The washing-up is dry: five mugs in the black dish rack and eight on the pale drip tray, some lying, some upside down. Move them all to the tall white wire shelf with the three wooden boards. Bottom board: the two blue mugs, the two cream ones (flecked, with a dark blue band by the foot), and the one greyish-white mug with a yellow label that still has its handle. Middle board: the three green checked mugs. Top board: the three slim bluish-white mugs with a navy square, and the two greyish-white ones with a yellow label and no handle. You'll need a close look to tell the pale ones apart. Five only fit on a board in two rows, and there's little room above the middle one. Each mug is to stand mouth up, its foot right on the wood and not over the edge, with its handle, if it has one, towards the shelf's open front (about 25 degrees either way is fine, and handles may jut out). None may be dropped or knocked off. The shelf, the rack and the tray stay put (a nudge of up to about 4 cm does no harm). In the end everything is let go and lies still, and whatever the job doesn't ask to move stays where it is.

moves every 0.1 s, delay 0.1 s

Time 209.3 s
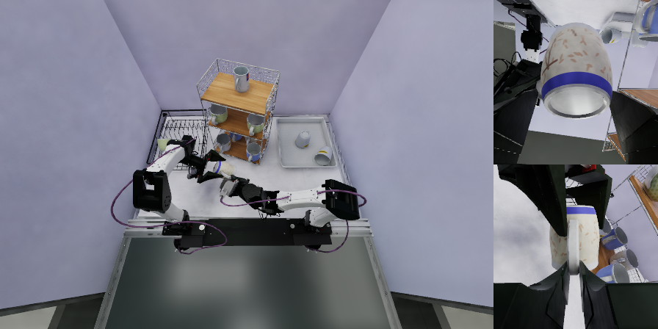C560 R474688345429518568547439564013 L466688356580558489506509599091

R492510510505499475490 L471490502502502507500
R492514511505499472490 L473498505505505513490
R494515512506499471490 L473507508507506519490
R496514513506499470490 L473516510508508523492
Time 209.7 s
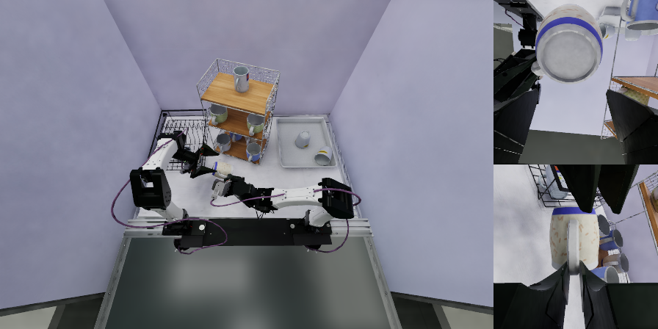C560 R471690346432529568532429562013 L459682359579561493505504600086

R497512514506499470490 L471520512509508525500
R499511514506499470490 L468523514509507526500
R500511515506499471490 L466524515509507527500
R502511515506499470490 L464525516509508527500
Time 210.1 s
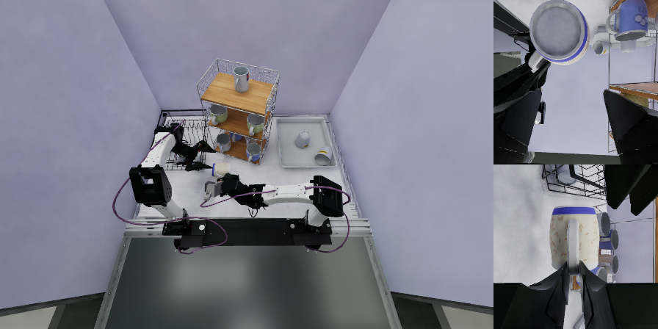C560 R468694349440543567510420560013 L454683364567575496511495599082

R503511516507499469490 L462525519509508527500
R505510516507500469490 L461524520508508528500
R506510517507500469490 L459524521508508528500
R509509518508500468490 L459522522509508528500
